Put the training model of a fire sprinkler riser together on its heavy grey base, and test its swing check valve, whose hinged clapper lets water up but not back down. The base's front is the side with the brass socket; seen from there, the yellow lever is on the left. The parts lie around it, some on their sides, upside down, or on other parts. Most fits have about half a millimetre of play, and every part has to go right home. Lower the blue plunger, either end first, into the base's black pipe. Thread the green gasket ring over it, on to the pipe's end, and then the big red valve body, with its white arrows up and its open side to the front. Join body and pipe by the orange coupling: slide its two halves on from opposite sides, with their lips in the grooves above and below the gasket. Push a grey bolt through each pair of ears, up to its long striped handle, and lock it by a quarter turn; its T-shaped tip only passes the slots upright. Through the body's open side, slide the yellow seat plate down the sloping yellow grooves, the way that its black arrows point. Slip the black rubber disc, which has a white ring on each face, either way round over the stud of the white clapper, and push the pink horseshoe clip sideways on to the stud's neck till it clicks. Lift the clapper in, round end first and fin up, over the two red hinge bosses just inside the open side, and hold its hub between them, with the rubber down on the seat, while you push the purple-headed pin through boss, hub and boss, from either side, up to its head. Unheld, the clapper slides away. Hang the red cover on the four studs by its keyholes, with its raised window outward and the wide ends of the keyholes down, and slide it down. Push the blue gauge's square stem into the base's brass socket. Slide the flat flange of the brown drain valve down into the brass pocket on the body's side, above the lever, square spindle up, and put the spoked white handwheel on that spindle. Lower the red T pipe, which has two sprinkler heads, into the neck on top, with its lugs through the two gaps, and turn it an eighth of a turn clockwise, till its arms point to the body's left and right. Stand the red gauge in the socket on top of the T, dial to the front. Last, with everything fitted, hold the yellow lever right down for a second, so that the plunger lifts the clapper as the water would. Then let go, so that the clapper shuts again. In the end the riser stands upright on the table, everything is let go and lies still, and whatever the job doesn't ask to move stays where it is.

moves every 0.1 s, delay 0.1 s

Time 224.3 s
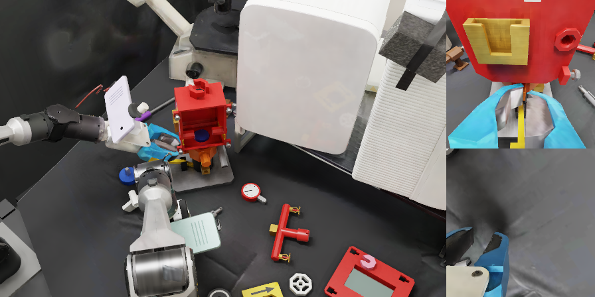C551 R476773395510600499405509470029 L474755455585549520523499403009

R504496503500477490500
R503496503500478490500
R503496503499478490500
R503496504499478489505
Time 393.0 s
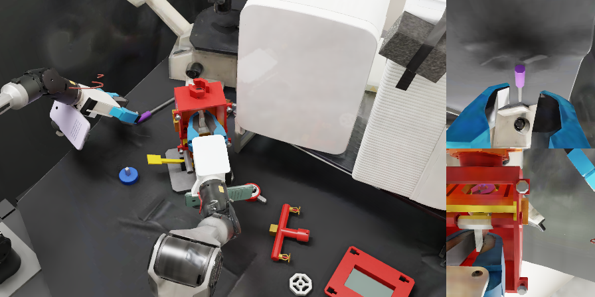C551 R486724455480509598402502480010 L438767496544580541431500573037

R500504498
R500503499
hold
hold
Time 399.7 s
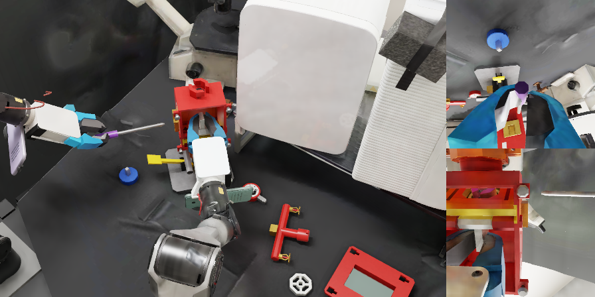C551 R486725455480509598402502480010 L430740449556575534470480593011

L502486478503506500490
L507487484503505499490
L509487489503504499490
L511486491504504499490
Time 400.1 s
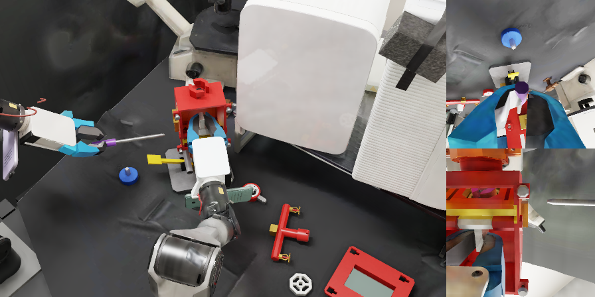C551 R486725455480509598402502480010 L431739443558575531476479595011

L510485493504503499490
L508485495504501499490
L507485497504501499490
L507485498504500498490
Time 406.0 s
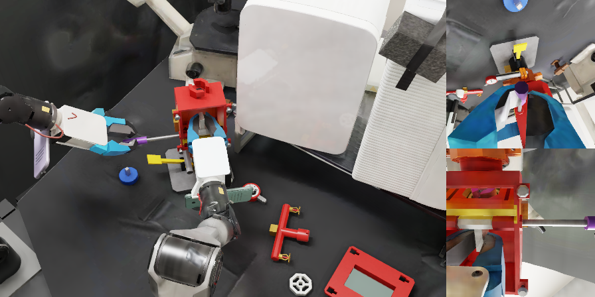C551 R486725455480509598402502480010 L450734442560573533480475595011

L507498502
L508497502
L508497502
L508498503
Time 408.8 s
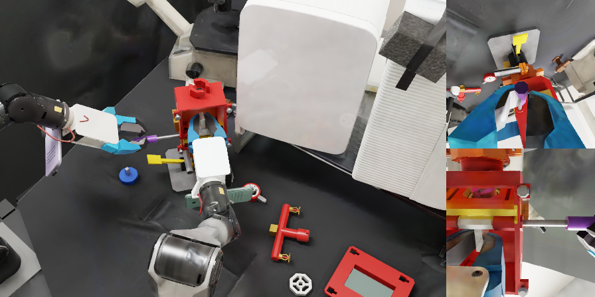C551 R486725455480509598402502480010 L456734443560573533479474594011

L506499500
L507499501
L508498501
L500500500
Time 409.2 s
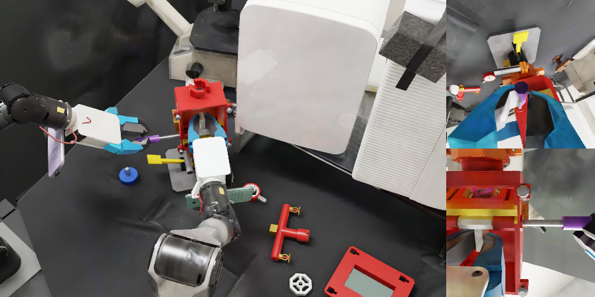C551 R487725455480509598402502480010 L457734443560573533479474594011

L500500500
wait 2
R500500500500500500514 L500500500500500500508
R500500500500500500509
R500500500500500501505
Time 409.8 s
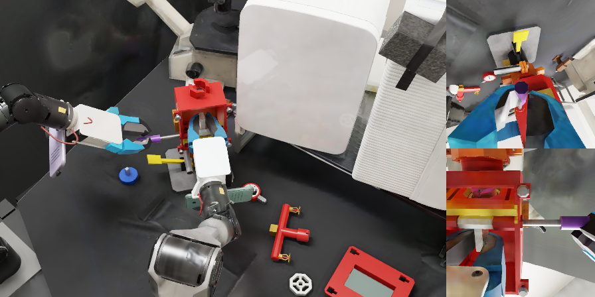C551 R486725455480509598402502480015 L457734443560573533479474594012

hold
hold
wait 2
L499500499
L501500500
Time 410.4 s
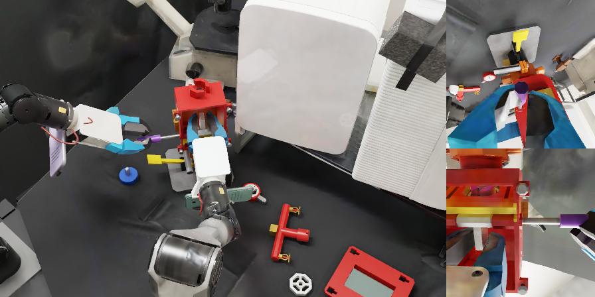C551 R486724455480509598402501480018 L457734443560573534479474594012

L504499500
L505499500
L507499501
L506499501
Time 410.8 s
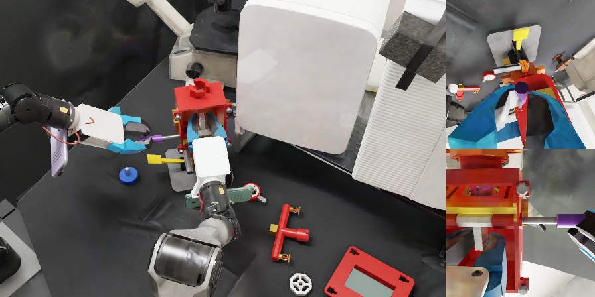C551 R486724455480509598402501480018 L459734443560573533479474594012

L506499501
L506499501
L506500501
L507500501
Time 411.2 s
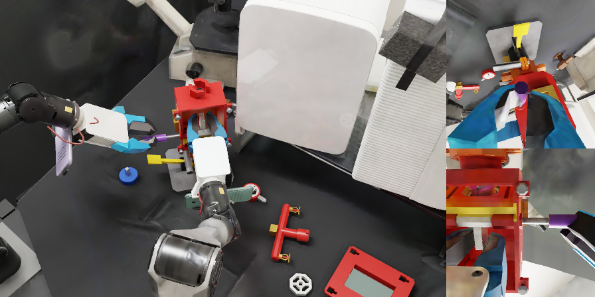C551 R486724455480509598402501480018 L461734443560573533479474594012

L508500501
L508499501
L508499501
L506500501
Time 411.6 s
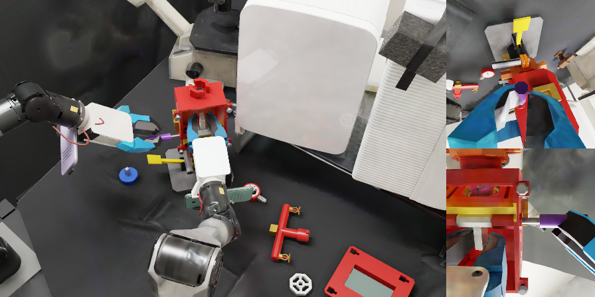C551 R486724455480509598402501480018 L464734444560573533479475594012

L506499501
L507499501
L507500501
L507499501
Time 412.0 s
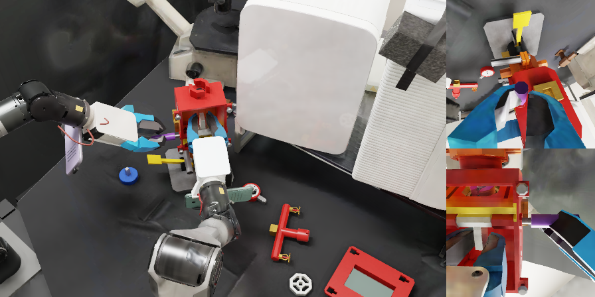C551 R486724455480509598402501480018 L466734444560573533479475594012

L508499501
L506499501
L505500500
L504499500
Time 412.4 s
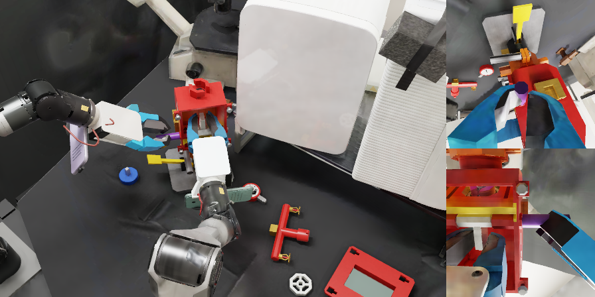C551 R486724455480509598402501480018 L468734445560573533479474594012

L503499500
L503500500
L503500500
L503499500
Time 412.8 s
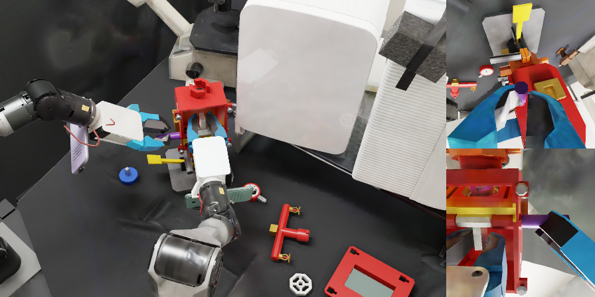C551 R486724455480509598402501480018 L468734445560573533479474594012

L503500500
L503500500
L502500500
hold
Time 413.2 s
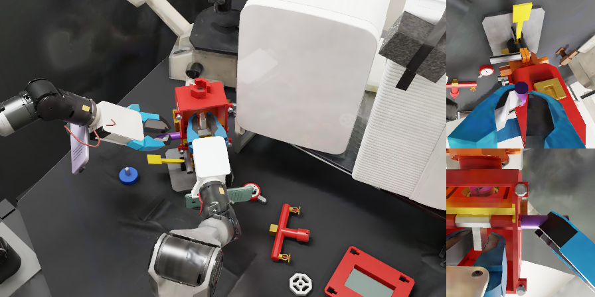C551 R486725455480509598402501480018 L469734445560573534479474594012

hold
R503500487 L502500501500500500515
R507499473 L502500501500500500515
R507486465499502502500 L499501500500500500508
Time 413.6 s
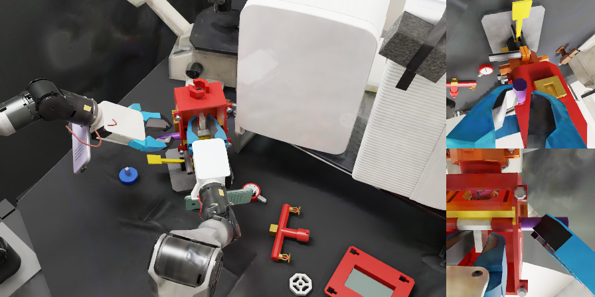C551 R486726453480510597402500480018 L470733445560572534479474594022

R508474463498504505500 L496502497
R505472472499504506500 L495503497
R506475473496506510500 L490491494
R506478469494509513500 L484480490
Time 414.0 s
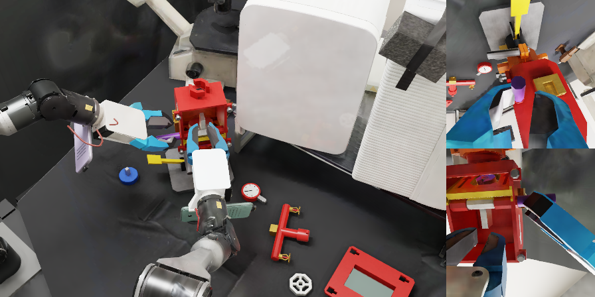C551 R487720442483511598402494483018 L470733445560572534479474594026

R506484469492510516500 L476470487501501501500
R504488472493510516500 L470465487502501501500
R503492478494508513500 L471470489503502501500
R503494478493509513505 L467479503508505504500
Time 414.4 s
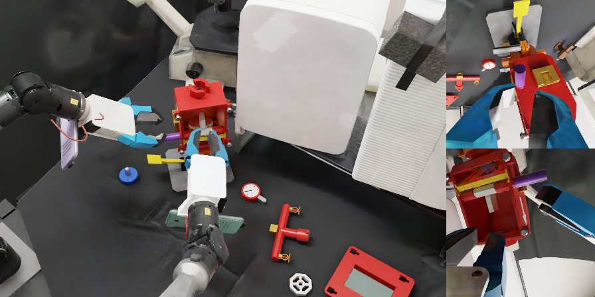C551 R489715433491516598403477495018 L464724441560572534479473594026

R505495476493511515505 L465486516513508506500
R504495482495508511500 L474491514510508505500
R505495484496508511500 L486500520510508504505
R504494485496508512500 L495508526510508504505
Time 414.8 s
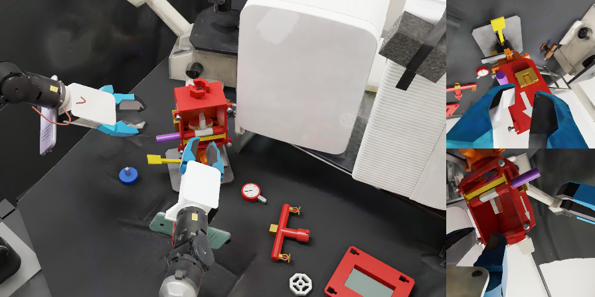C551 R489715426498523597407463507023 L455720447559571538487462592027

R503492484496508511500 L500513531511509504500
R504490484496508512505 L504520537511508504500
R504491484496509513505 L507523538510507504500
R504492484496509513500 L509524538509507503500
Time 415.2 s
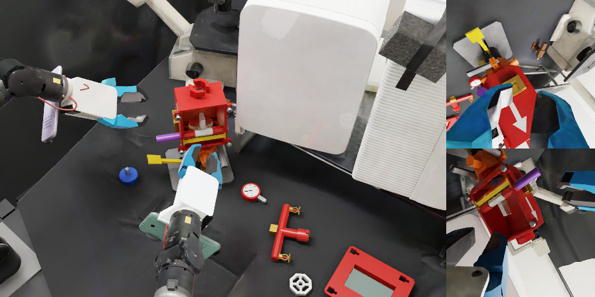C551 R489716421503530595414453518026 L455724457560569541497451587031

R504493485496509513500 L510524537509506503505
R504492486497509513500 L512525537508506503505
R505491486497509512500 L512525536508505503500
R505492487497509511506 L513525536507505502500
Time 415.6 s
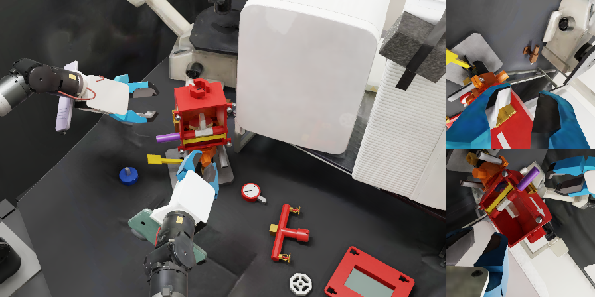C551 R489717415508538592427439531027 L460733470561566543506442581035

R505492487496509511506 L514524536507505502500
R505493488496509511500 L514524535507504502500
R505493489496509511500 L516523535506504502500
R504494489496509512500 L517521536506504501500
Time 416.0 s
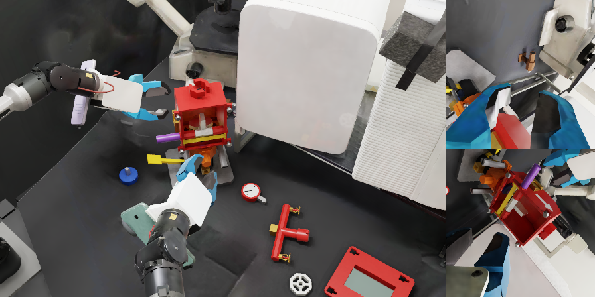C551 R489717412511543589436434540032 L465742479562565544512437577035

R504495490496509513500 L517519536506503501500
R504497492496508513500 L518520534506503501500
R504498494495508513500 L520520533506503501500
R503499496495508512500 L520519532505502501500
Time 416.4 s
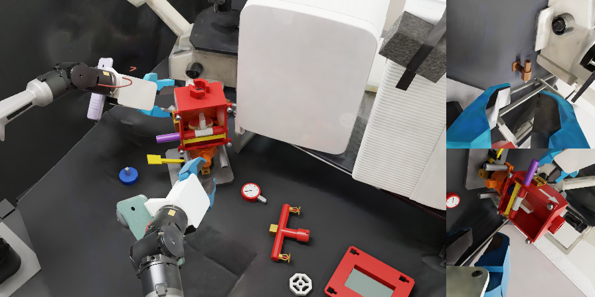C551 R490717409512549586451427548032 L472750490562564545516433572035

R504499498496506508500 L513512523503501500500
R506499504496506508500 L512510518502501499500
R507498508496506508500 L513509515
R506497509496506508500 L513508516502501500500
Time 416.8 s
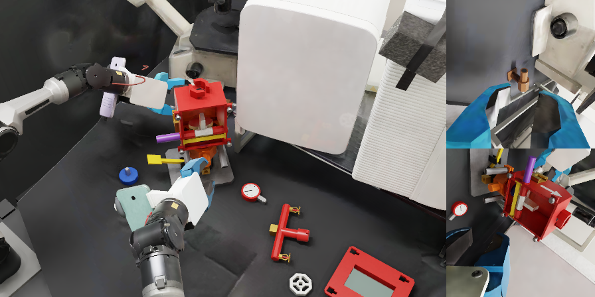C551 R490717409513555583465424556032 L478756498563563546518431570035

R505497508497504506500 L511508514
R505497506498503505500 L510506510
R504496504499502502500 L508505507
R503496502 L507505506
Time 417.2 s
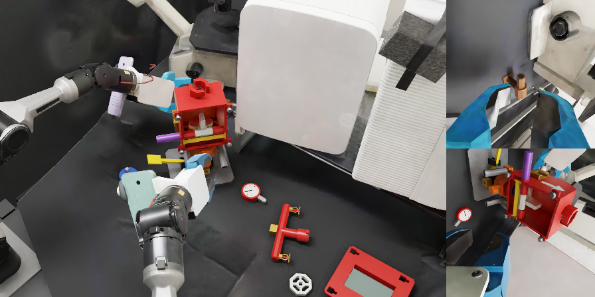C551 R491718411512559580473424559032 L481759501563563546518430569035

R503496501 L507504505
R502496501 L507504505
R502496501 L506504505
R502495501 L506504505
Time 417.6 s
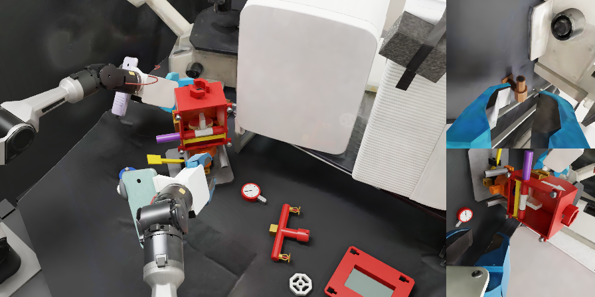C551 R491718411512559580473425560032 L483761503563563546519430569035

R502496501 L504502503
R502497501 L502500502
hold
L501498501
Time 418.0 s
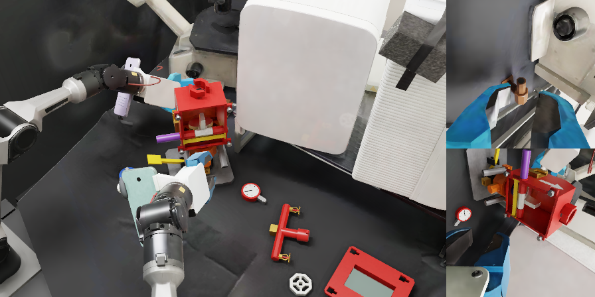C551 R491717412512559580473424560032 L484762503563563546519430569035

hold
hold
hold
hold
hold
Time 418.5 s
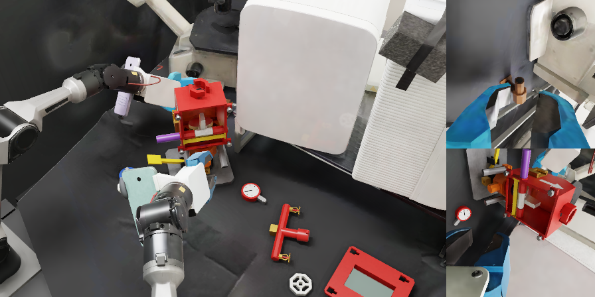C551 R491717412512559580473424560032 L484762504563562546519430569035

hold
L505505504
L511510508501500499500
L509509506
L509509507
L510507507
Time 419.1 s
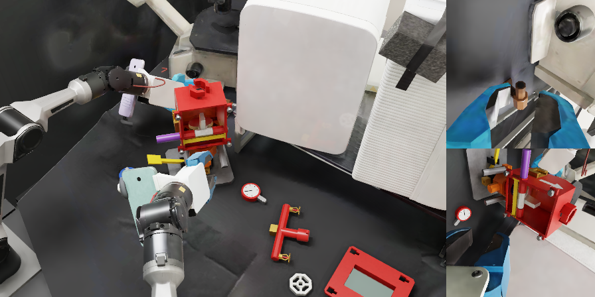C551 R491717412512559580473424560032 L486765506563562547518430569035

L511505508
L508503505
L506503504
L505502504
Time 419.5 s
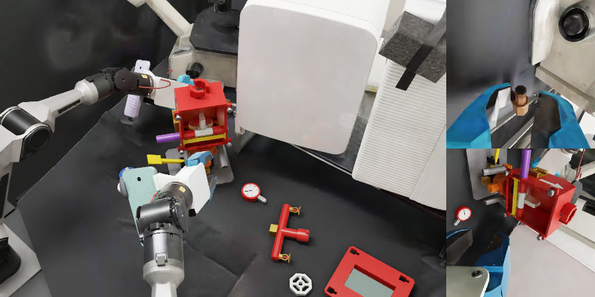C551 R492717412513559580473424560032 L489767507563562547519429568035

L505503505
L506504505
L506504505
L505503504
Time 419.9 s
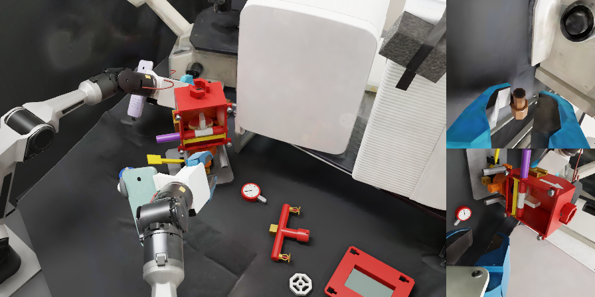C551 R492717412513559580473424560032 L491769509563562547518429568035

L502502502
hold
hold
hold
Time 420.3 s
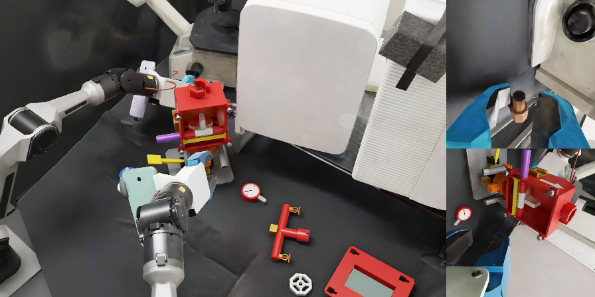C551 R492717412513559580473424560032 L492769510563561547518429568035

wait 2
L500500500500500500465
L500500500500500500465
L500499500500500500480
L500499500500500500489
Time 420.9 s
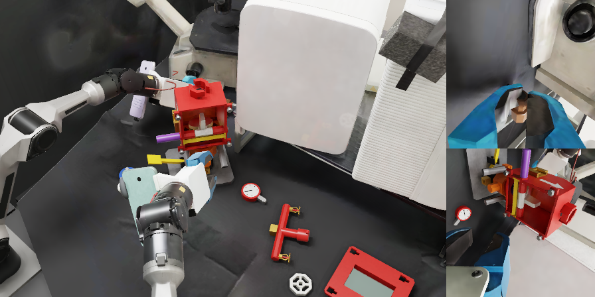C551 R492717412513559580473424560032 L492770510563562547518429568012

L500499500500500500489
L500499500500501500489
hold
hold
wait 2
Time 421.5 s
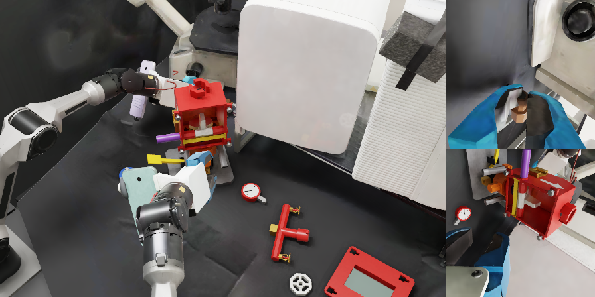C551 R492717412513559580473424560032 L492770510563562547519429568011

L494487496
L488475492
L479462489500499502490
L471449490501499503490
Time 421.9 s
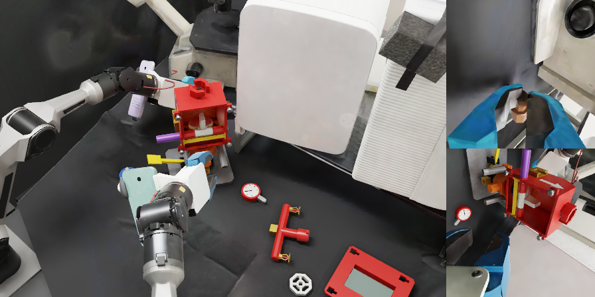C551 R492717412513559580473424560032 L491768507563563545521431569011

L464452493500497504490
L460459494499496505490
L458467493497496506490
L469477494498496504490
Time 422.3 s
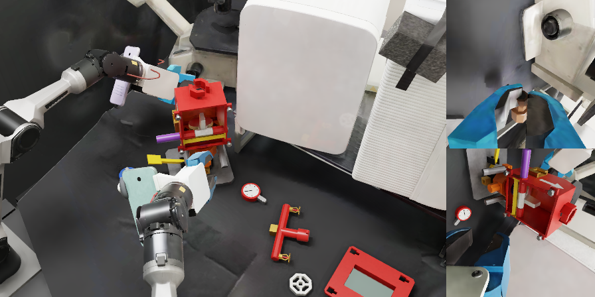C551 R492717412513559580473424560032 L480756504559568544524433570011

L469480491497496504490
L466480488497496504490
L461481483496496504490
L470483488497496503490
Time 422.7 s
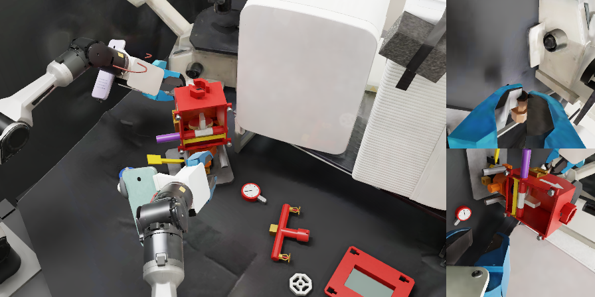C551 R492717412513559580473424560032 L469750499553574542527439574011

L469486487497495503490
L466489483496495504490
L462489478494495504490
L470490483496496503490
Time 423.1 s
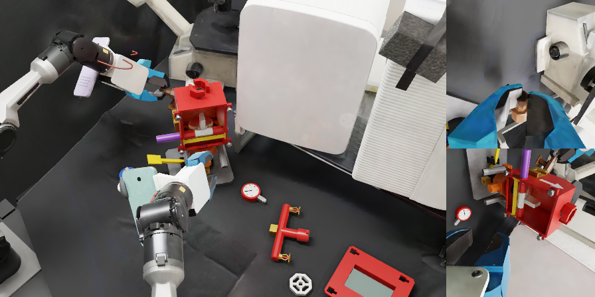C551 R492717412513559580473424560032 L460748495548578540526443578011

L470489483497496502490
L467488481497495502490
L462487477496494502490
L472488483497495502490
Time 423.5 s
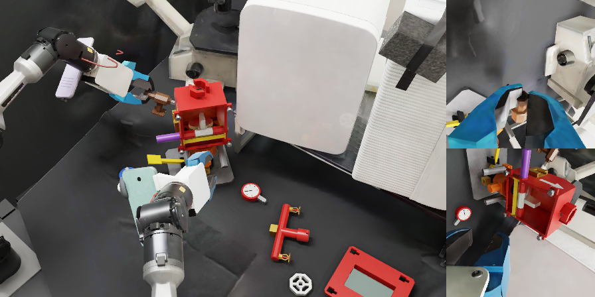C551 R492717412513559580473424560032 L450745489544581538526448581011

L466480482500493499490
L457472478503491497490
L458472471503491495490
L464475469502491494490
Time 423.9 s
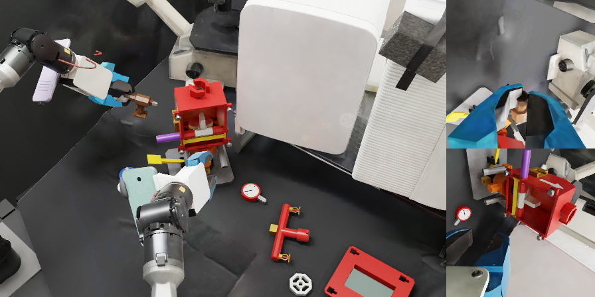C551 R492717412513559580473424560032 L436737481542581541519448583011

L471482468501493494490
L483490476500495495490
L489495472499497494490
L491498466498497493490
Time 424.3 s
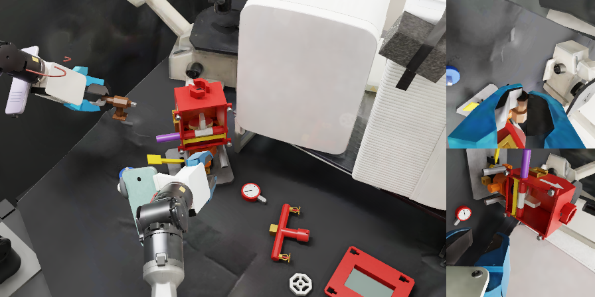C551 R492717412513559580473424560032 L428733471543579544512447584011

L491499460497497492490
L494497472499498494490
L500500471498499494490
L504505466496500493490
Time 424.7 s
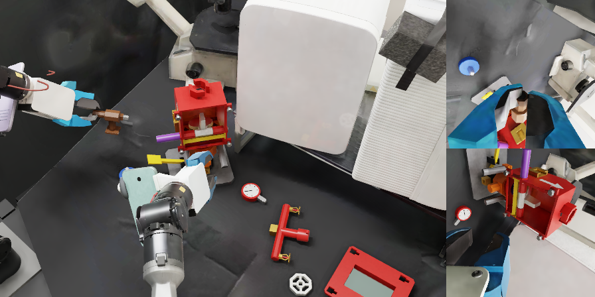C551 R492717412513559580473424560032 L425733461547577542508449586011

L506508460495501492490
L505505470496500493490
L510504470496502493490
L514505468495503492490
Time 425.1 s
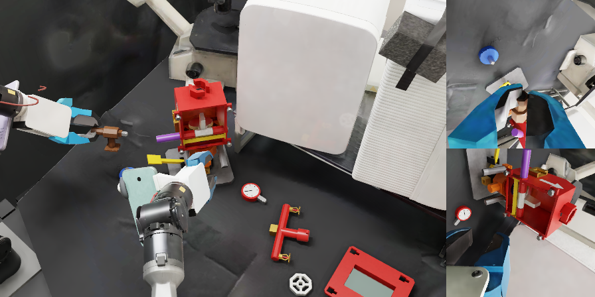C551 R492717412513559580473424560032 L426736449553576537505454588011

L518508462494505491490
L515506471495504493490
L518504471495505493490
L522502468494506492490
